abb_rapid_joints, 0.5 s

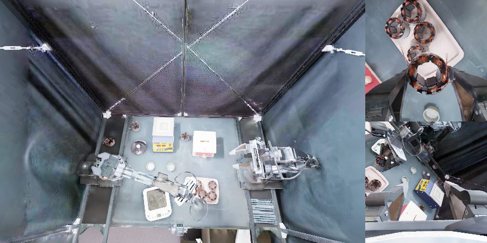R joints -3 -58 28 2 55 129, -5 -229 422, 1 90 -44, 64 34 69, 64. L joints -15 22 -12 7 56 22, -121 -61 158, 0 -41 -91, -75 61 -27, 58. Camera -178 5 1151, 44 0 -90, 2 -100 1
T_ROB_R: MoveAbsJ [-2.8,-58.1,27.8,1.7,55.1,128.9], vmax, fine, tool0;
T_ROB_R: g_MoveTo 64.5;
T_ROB_L: MoveAbsJ [-15.4,21.5,-11.5,7.1,56.4,22.3], vmax, fine, tool0;
T_ROB_L: g_MoveTo 57.5;

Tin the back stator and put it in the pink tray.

T_ROB_R: MoveAbsJ [-4.7,-57.4,27.3,3.9,55.7,126.8], vmax, fine, tool0;
T_ROB_R: g_MoveTo 65.2;
T_ROB_L: MoveAbsJ [-16.3,26.2,-11.3,8.0,54.0,-0.8], vmax, fine, tool0;
T_ROB_L: g_MoveTo 43.7;
